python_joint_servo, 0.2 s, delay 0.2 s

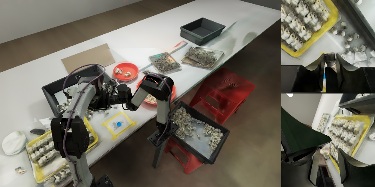R joints 21 97 29 66 -35 62, 328 5 150, 57 82 -3, 36 -28 -89, 39. L joints -43 113 106 -78 -37 -89, 338 35 161, 47 38 -80, 72 -69 9, 23. Camera -211 120 837, 50 -42 -76, -65 -76 0
right.servo_j([0.362, 1.695, 0.513, 1.149, -0.603, 1.082])
right.gripper.move(0.039)
left.servo_j([-0.751, 1.965, 1.853, -1.361, -0.645, -1.558])
left.gripper.move(0.023)

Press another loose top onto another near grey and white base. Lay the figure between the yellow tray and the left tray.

right.servo_j([0.353, 1.691, 0.508, 1.168, -0.622, 1.088])
right.gripper.move(0.040)
left.servo_j([-0.674, 1.963, 1.846, -1.341, -0.658, -1.552])
left.gripper.move(0.000)
